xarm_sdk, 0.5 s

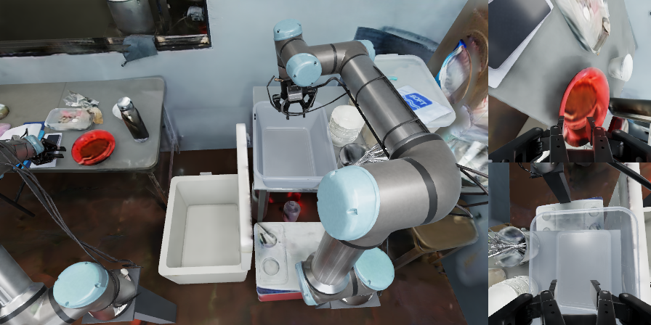R 499 -250 1083, -8 -20 -98, 6 98 -21, 50. L 611 759 779, 41 -60 -68, 38 -57 73, 36. Camera -160 -40 1799, 55 -2 -84, -5 -100 -1
right.set_servo_cartesian([498.6, -249.6, 1082.6, -168.0, -3.8, 175.7])
right.set_gripper_position(489)
left.set_servo_cartesian([611.1, 758.9, 778.6, 133.2, 0.0, 34.1])
left.set_gripper_position(346)

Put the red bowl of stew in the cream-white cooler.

right.set_servo_cartesian([498.8, -249.6, 1082.5, -168.0, -3.8, 175.7])
right.set_gripper_position(486)
left.set_servo_cartesian([619.5, 737.7, 723.0, 129.6, -3.9, 34.2])
left.set_gripper_position(351)
